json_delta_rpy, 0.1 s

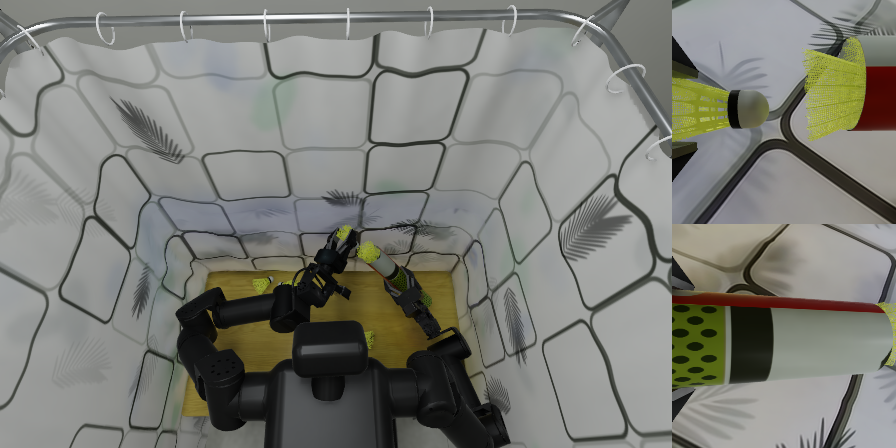R 419 -224 216, 88 48 6, 39 -78 49, 66. L 454 -52 444, 88 -47 8, 43 72 -55, 48. Camera -120 -19 1436, 52 0 -85, -2 -100 -1

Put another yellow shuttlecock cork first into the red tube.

{"right": {"grip": 0.23}, "left": {"position": {"x": 1.3, "y": 2.2, "z": -0.9}, "rotation": {"roll": 0.4, "pitch": 0.0, "yaw": 0.0}, "grip": 0.26}}
